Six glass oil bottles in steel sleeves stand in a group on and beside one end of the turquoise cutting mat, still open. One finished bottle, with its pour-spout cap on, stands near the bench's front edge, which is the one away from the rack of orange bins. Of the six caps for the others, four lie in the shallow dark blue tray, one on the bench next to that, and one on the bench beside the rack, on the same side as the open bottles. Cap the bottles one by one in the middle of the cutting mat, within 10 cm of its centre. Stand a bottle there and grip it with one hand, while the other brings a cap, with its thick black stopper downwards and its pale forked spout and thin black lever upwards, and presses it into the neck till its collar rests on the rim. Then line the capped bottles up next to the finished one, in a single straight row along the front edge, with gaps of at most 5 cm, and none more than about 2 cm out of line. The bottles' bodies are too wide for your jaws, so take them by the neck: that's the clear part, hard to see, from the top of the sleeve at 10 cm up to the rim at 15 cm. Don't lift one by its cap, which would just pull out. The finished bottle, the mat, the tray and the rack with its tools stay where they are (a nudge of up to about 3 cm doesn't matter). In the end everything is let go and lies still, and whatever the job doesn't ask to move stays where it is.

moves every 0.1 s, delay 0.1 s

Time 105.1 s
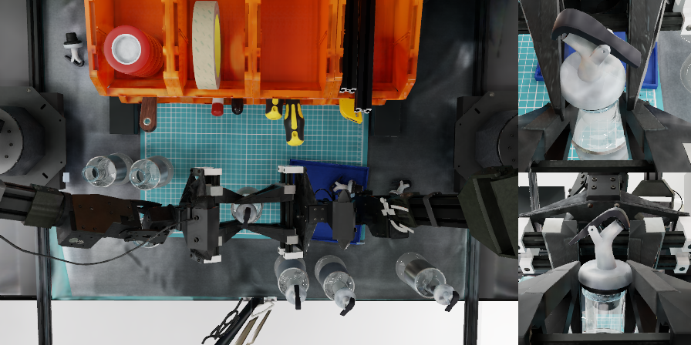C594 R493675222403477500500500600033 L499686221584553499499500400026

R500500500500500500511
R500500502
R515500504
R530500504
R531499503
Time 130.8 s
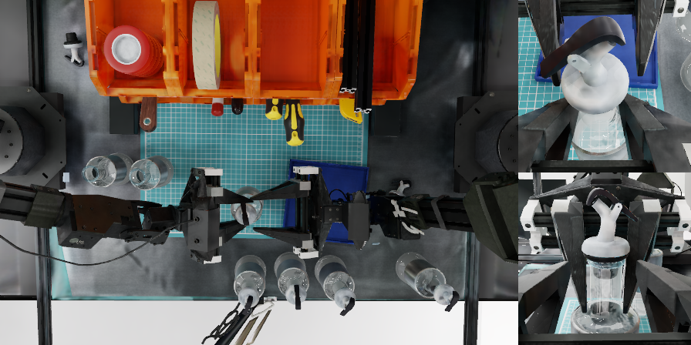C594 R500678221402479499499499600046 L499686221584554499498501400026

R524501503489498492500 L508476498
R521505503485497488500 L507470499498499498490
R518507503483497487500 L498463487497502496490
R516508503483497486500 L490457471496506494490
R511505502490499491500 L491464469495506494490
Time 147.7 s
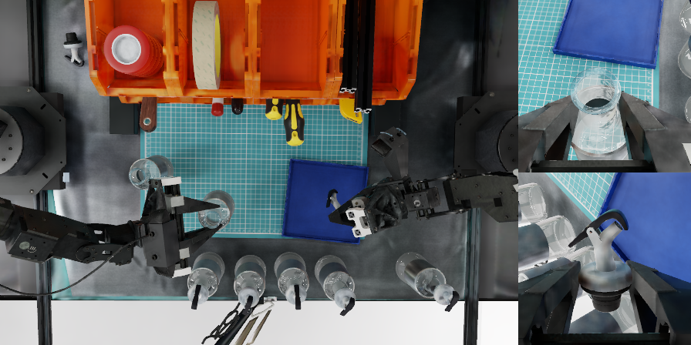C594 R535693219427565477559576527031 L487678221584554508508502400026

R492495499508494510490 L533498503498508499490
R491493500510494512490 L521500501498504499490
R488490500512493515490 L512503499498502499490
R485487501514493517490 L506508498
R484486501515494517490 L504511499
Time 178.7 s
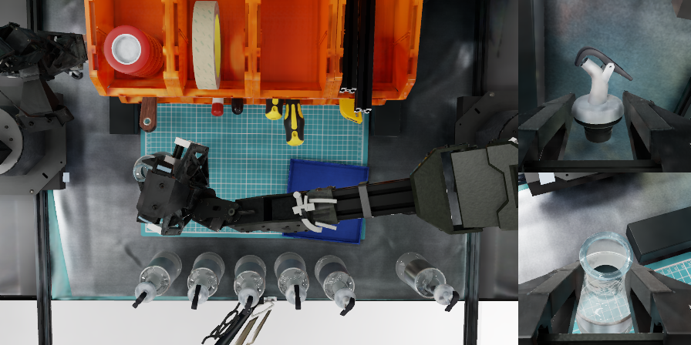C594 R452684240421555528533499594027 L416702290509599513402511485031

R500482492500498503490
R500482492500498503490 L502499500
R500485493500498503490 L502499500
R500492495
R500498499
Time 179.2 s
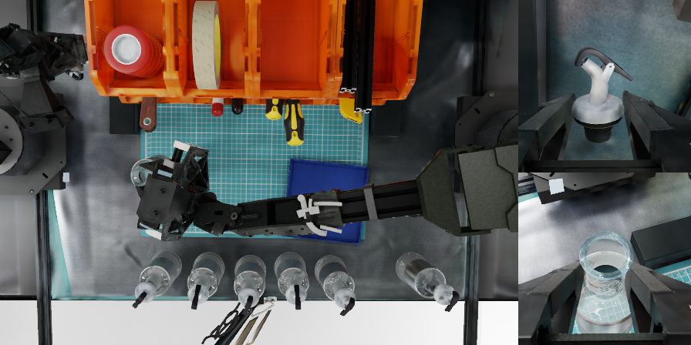C594 R452680238420553527531500595027 L417702290509599513402511485031

hold
hold
hold
hold
hold
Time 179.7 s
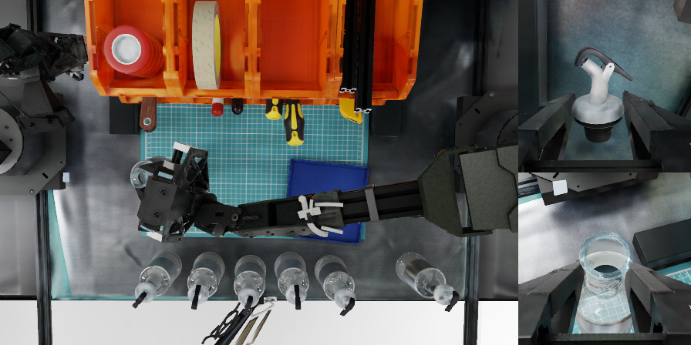C594 R452679237419553526531500595027 L417702289509599513402511484031

hold
R499490499500495499490
R498480497500489499490
R499474495499487500490 L508493492499494494490
R500474499498488501490 L515488483498488489490
R503480498498489501490 L519485476496485486490
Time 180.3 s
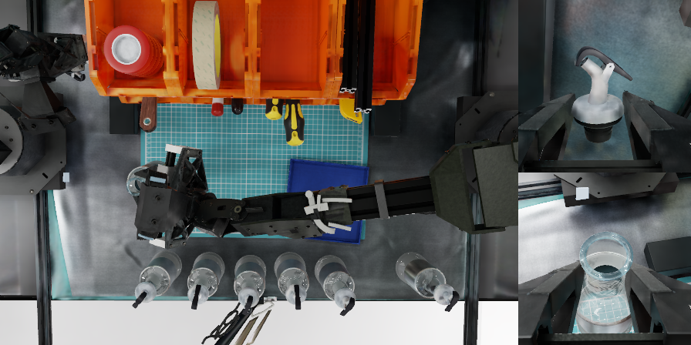C594 R452673235417553516517498598027 L418701288513598513403516479031

R505485496498489500490 L519486473495486485490
R506488495498490500490 L518486472494486485490
R508490495497490500490 L517487472493486485490
R509491495497491500490 L517488472492487485490
R510493496497493501490 L517489471492488484490
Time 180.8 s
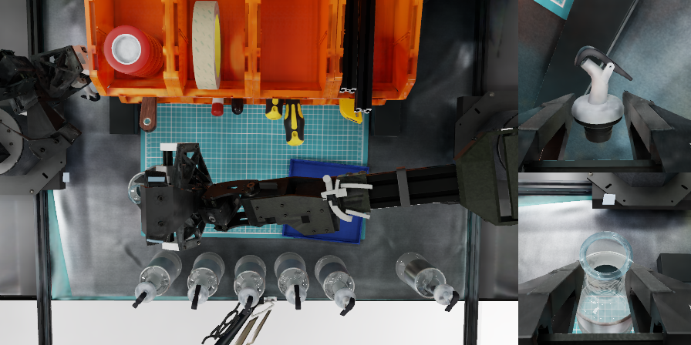C594 R455666232416554501499497600027 L427693277533594511417534456031

R511496494497493501490 L518491470490489484490
R512497494498493500490 L518491469489490483490
R512498494497493500490 L516493468488491484490
R513499495497494500490 L515495467488493484490
R513501495497495500490 L516495467488495484490
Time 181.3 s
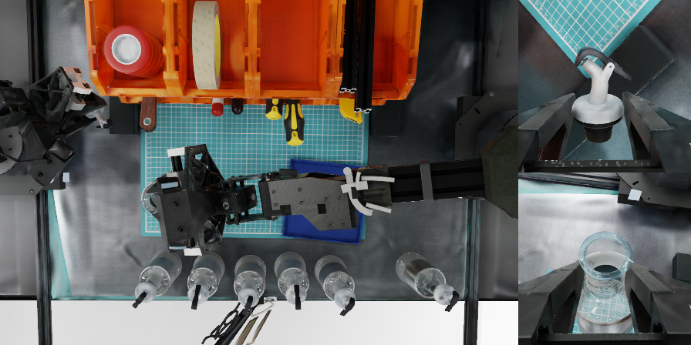C594 R461664228417554489485497599027 L434689263554584504436544436031

R514503495497495500490 L517495469488496484490
R515504494497496500490 L519492470488497484490
R516505495497497500490 L521490471487497484490
R518508494497497500490 L524487472487498484490
R520512493497497500490 L526485473487498484490
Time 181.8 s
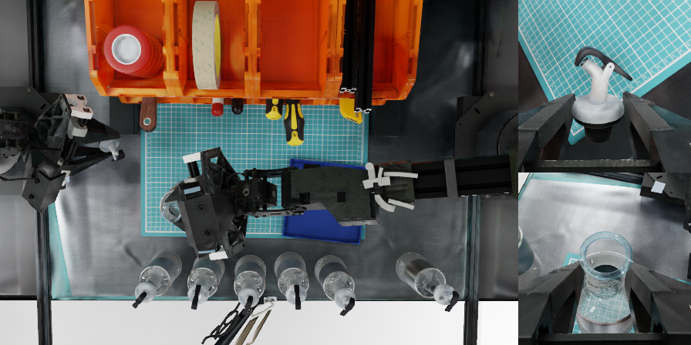C594 R469664225418554480475498597027 L442685249573568492452542423031

R525517491497501499490 L527484476488498485490
R529522488497504499490 L526485478490498486490
R524520487498503499490 L520489485493498489490
R525523488499506499490 L519490488494497491490
R527527493499511499490 L520489489493495491490
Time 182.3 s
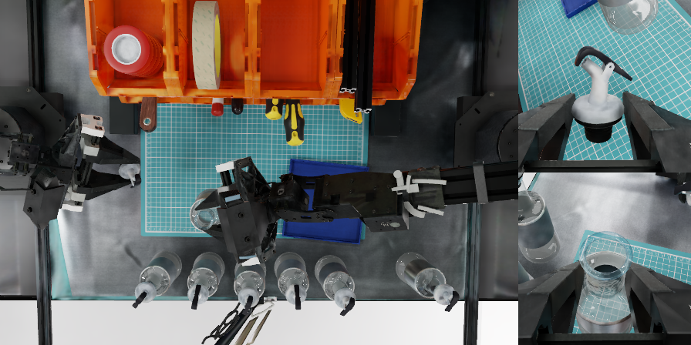C594 R479669221417553480476500597027 L452678239585549482462536415031

R529530495500513499490 L521487489493494490490
R530529502500515498490 L528482488490493488490
R529527510499517497490 L533479487489492485490
R520522510500512497490 L526483491493495488490
R510519507501506498490 L527482489494496487490
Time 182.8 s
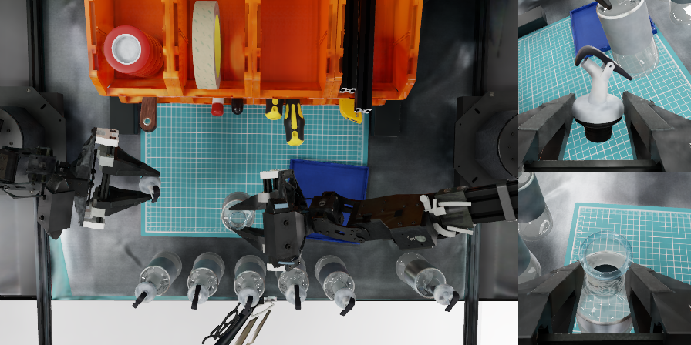C594 R491677221414551495495501600027 L462673233593533484474528407031

R505519503501503498490 L532481488491494485490
R503518501 L524484491494496487490
R502524500 L525485490494496486490
R501531499501500497490 L530484489492495484490
R502534499502499496490 L535484487490494481490
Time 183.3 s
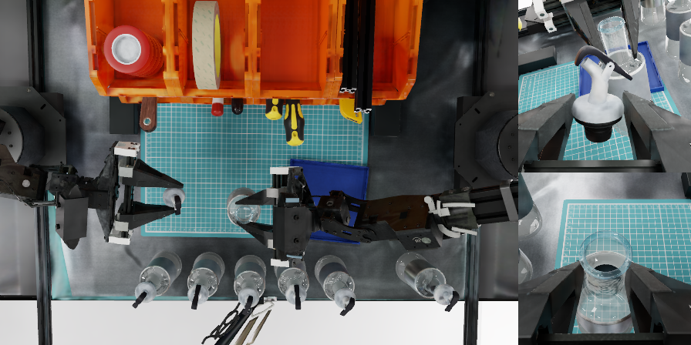C594 R493678222413550499500503600027 L473668229598515489486519403031

R502534499503499496490 L536484487490495480490
R502530500503499496490 L536489489490495479490
R502528500503500496490 L534493491491496481490
R502525500502500496490 L524495493495497486490
R502523501502500496490 L519498496497498491490
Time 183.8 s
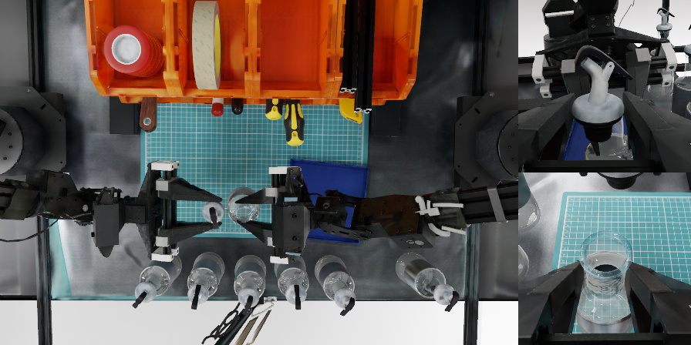C594 R493683222413550498499502600027 L488665223599489497498505400031

R502521501502500496490 L517502499498499494490
R503522501502500495490 L515502500499500495490
R503522501502501496490 L513501502500499496490
R502522501501501496490 L510500503500499496490
R500514502501501497490 L510498504499499496490
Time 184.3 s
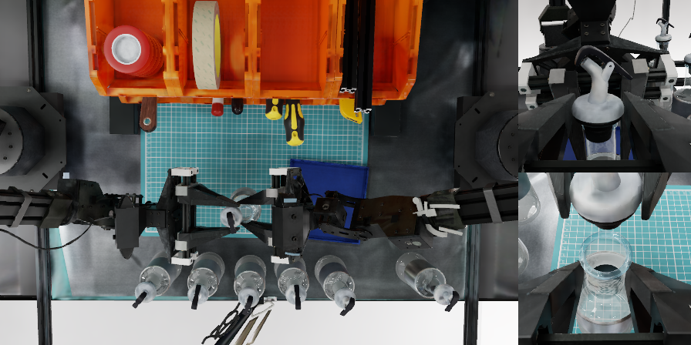C594 R493686221414551498498501600027 L494668221599483498498502400031

R500508503 L509497504499499496490
R500506503 L508498503499499497490
R500505502 L508498503500499497490
R500505502 L506497502500499497490
R501505502 L504496504
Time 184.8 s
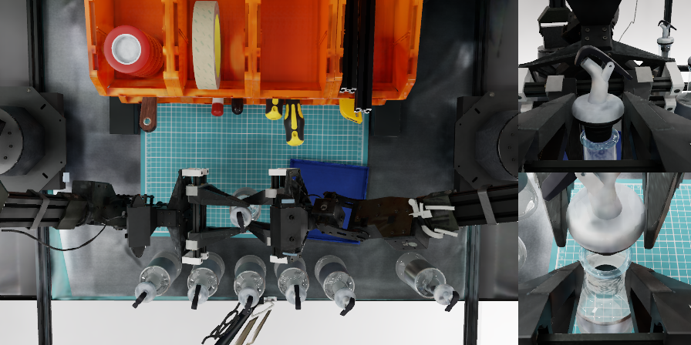C594 R493687221415552499499501600027 L498670221598481499499501400031

R501504502 L502494504
R501504502 L501493504
R501505502 L500494503
R501504502 L501494503
R502504502 L501495503
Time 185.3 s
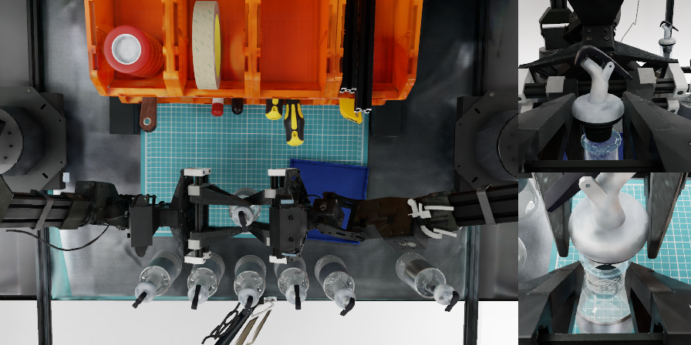C594 R493687221415552499499501600027 L498670221598480499499501400031

R502504502 L500496501
R502504502 L500497501
R502504502 L499497500
R501504502 L499497500
R501503502 L500497500
R501503502 L500498500
R502504502
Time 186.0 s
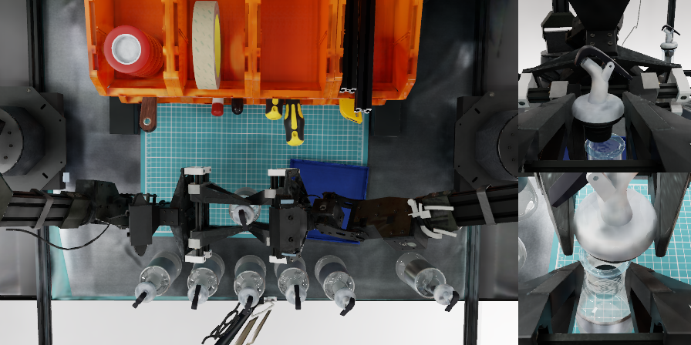C594 R493687221415552499499501600027 L498669222598479499500501400031

R502505502
R502504502
R501504502
R501504502
R502504502
R502504502 L498503500
R502504502 L496504501
R502504502 L494507501
R502504502 L493510501
R501504502 L493511500
R502504502 L496510499
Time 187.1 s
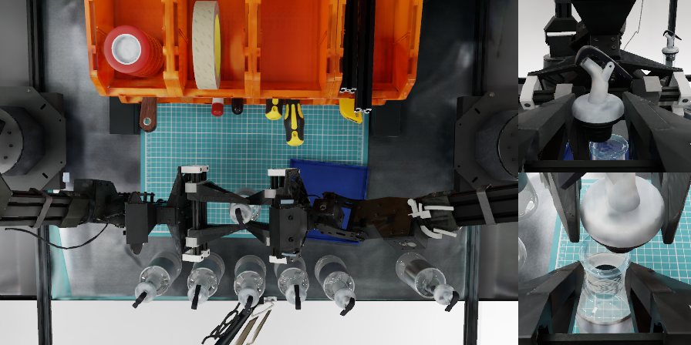C594 R493687221415552499499501600027 L497668223597477500500500400031

R501503502 L497510498501501503490
R502504502 L498509498
R502504502 L498509498
R502504502 L498508497
R501503502 L498507498
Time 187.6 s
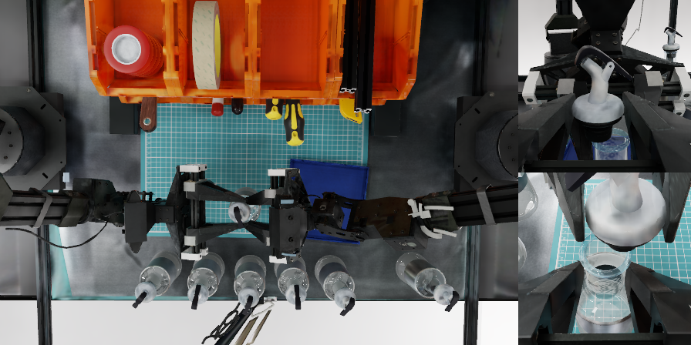C594 R493687221415552499499501600027 L497669223598478500500501400031

R501503502 L499504499
R502504502 L499503498
R502504502 L500503499
R501503502 L500502499
R502504502 L500502499
R502504502 L500502499
R501503502
R501503501 L500502499
R502504502
R502504502
R502504501
R502504502
R502504502
R501503502
R502504501
R502504502
R502504502 L503495496498500500490
R502504502 L506491493496500501490
R502504502 L506491493497500501490
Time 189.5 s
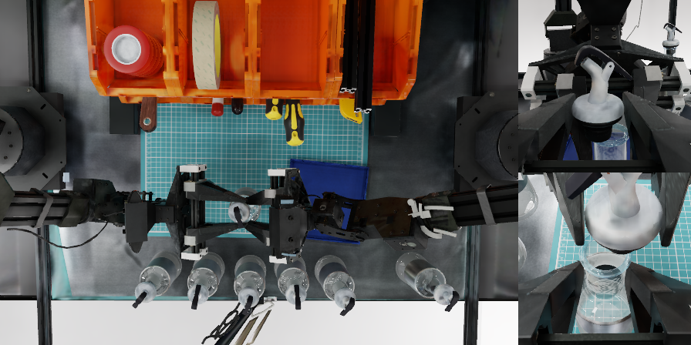C594 R493687221415552499499501600027 L497670223598480500500500400031

R502504502 L505492494
R502504502 L503492495
R502504502 L502492497
R502504502 L502492499
R502504502 L501492500
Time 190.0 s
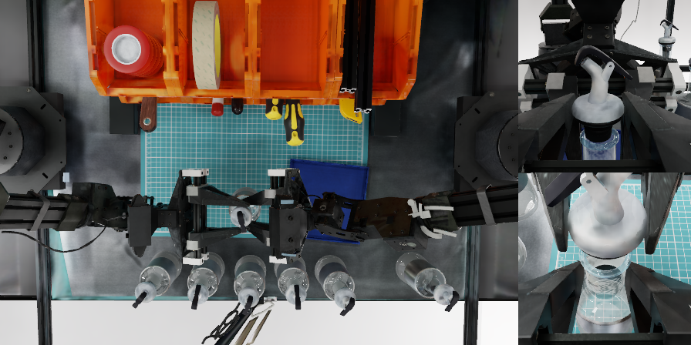C594 R493687221415552499499501600027 L498670221598482500499498400031

R502504502 L501492500
R502504502 L501493501
R502504502 L501493502
R502504502 L501494502
R502504502 L500496502
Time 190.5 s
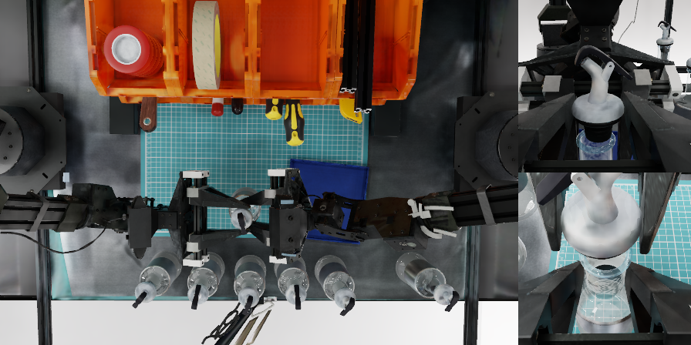C594 R493687221415552499499501600027 L498670220598482500499498400031

R501503502 L500497502
R501503502 L501497502
R502504502 L501499502
R502504502
R502504502
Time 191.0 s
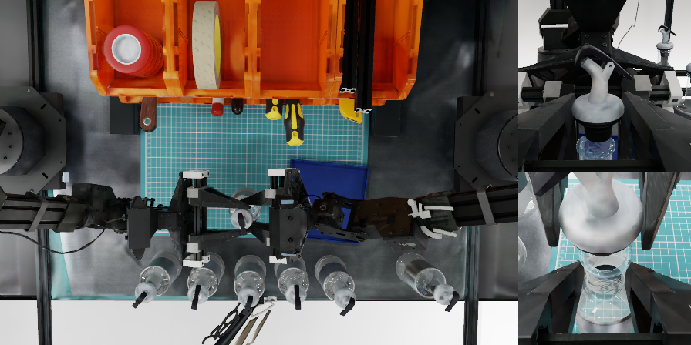C594 R493687221415552499499501600027 L498669220598481500499498400031

R502504502
R502504502 L501501502
R502504502 L501502503501500500490
R502504502 L501501503
R502504502 L501502502
R502504502 L500503500
R502504502 L500503500
R502504502 L500503500
R501503502 L500503501
R502504502 L500502500
R502505502 L501502501
R502504502 L500503500
R502504502 L500502500
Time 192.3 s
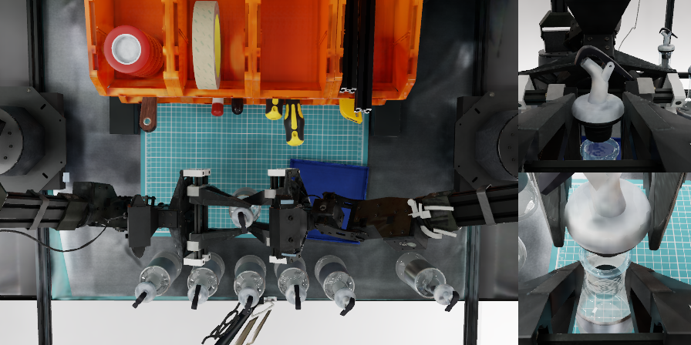C594 R493687221415552499499501600027 L498668221598480500499499400031

R502504502
R502504502
R502504502
R502504502 L500502500
R502504502 L500502499501500501490
R502504502 L500505499
R502504502 L499507499
R502504502 L499510500
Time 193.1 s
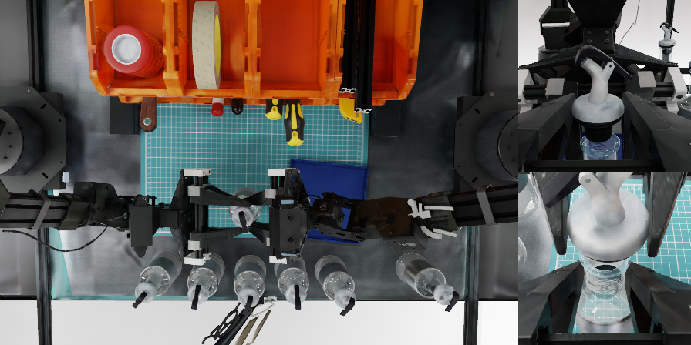C594 R493687221415552499499501600027 L498670221598481500499499400031

R502504502 L499510500
R502504502 L499510500
R502504502 L500508500
R502504502 L500507499
R502504502 L499508500
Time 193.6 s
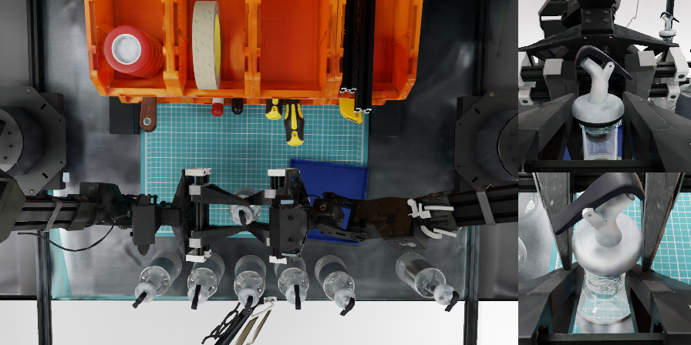C594 R493687221415552499499501600027 L498674221598481499499500400031

R502504502 L499509500
R502504502 L499509500
R502504502 L499508499
R502504502 L499508499
R502504502 L499508500
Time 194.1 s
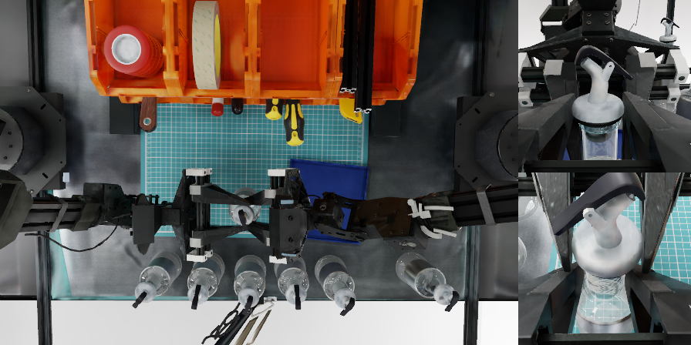C594 R493687221415552499499501600027 L498674221598478500500500400031

R502504502 L499507500
R502504502 L499507500
R502504502 L499508500
R502504502 L499507499
R502504502 L499507500
R502504502 L499507500
R502504502 L499507500
R502504502 L499507500
R502504502 L499507500
R502504502 L499507500
R502504502 L499504500500500501517
R502504502 L499502500500500500517
R502504502 L499500500500500500512
R502504502 L499497501
R502504502 L484497500
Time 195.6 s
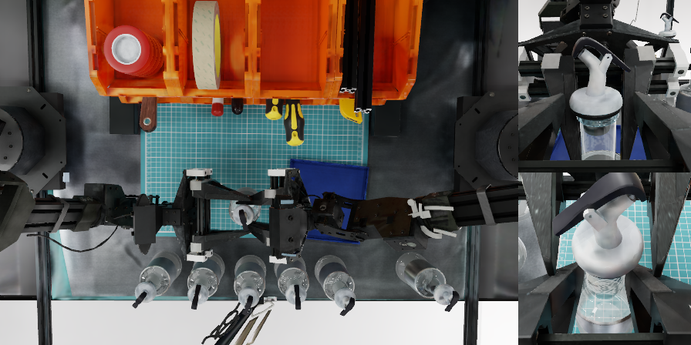C594 R493687221415552499499501600027 L498675221598480500499500400047

R502504502 L469497500
R502504502 L469495498
R498494501 L473489496
R494484500 L476486499
R494481501 L474484500
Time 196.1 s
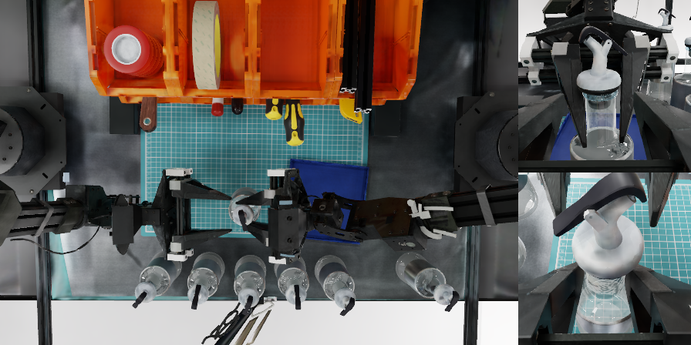C594 R492687221415553499499500600027 L489675221598480500500500400047

R494478502 L471482499
R501466497498497503490 L479486499
R508453491498493504490 L489491500
R507454490498493505490 L495495502
R516457488497490505490 L497495502
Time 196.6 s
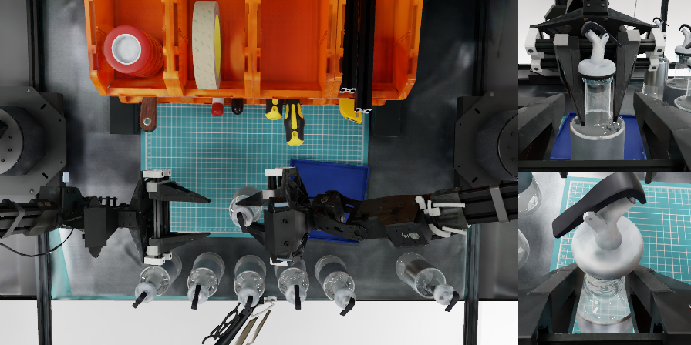C594 R493681221417556496494499600027 L481672221598480500500499400047

R525461487497486503490 L497495501
R525461488498486504490 L497495501
R528463489498484504490 L497496500
R533467489498482503490 L499498501
R526472492498486503490
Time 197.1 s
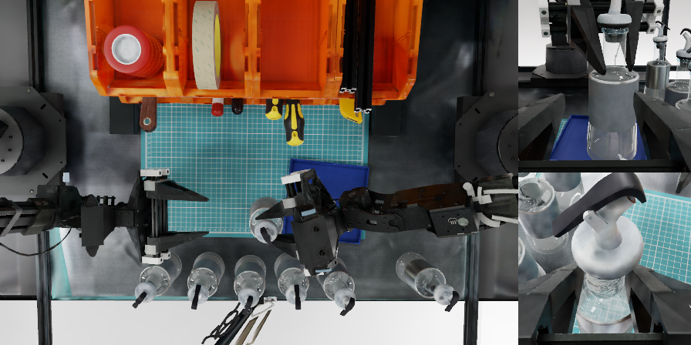C594 R504671216419555478474500597027 L481671221598479500500499400047

R529477491499485503490
R535480490499482502490
R528482491498486502490
R530486491498485502490
R536489490499483502490
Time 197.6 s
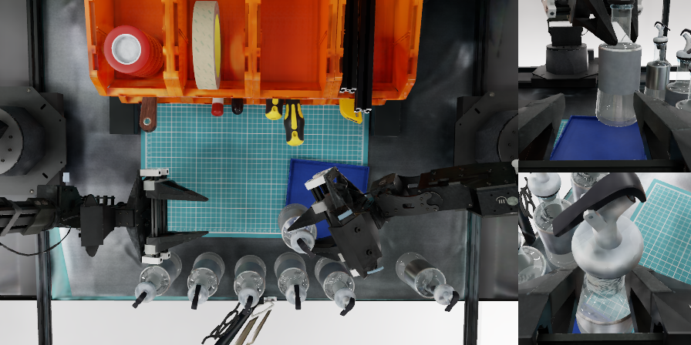C594 R516666214426555460452500588027 L481670221598479500500499400047

R530489491498486502490
R531492490497486502490
R535495489497483502490
R529495491497486501490
R530497490498486501490
